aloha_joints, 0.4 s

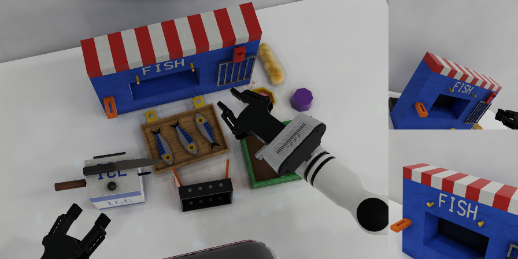R joints 32 88 13 95 -57 -44 -68, 430 -63 171, 80 49 -35, 56 -82 14, 27. L joints 13 -60 -26 -93 145 55 -37, 259 209 229, 74 -65 -18, -46 -68 57, 62. Camera 99 70 1032, 32 -6 -95, -19 -98 0
[0.231, -1.055, -0.449, -1.629, 2.529, 0.963, -0.639, 1.00, 0.562, 1.542, 0.219, 1.655, -0.989, -0.770, -1.181, 0.44]

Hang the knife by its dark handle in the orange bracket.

[0.231, -1.055, -0.449, -1.629, 2.529, 0.963, -0.639, 1.00, 1.056, 1.373, 0.110, 1.682, -0.561, -0.354, -1.270, 0.43]
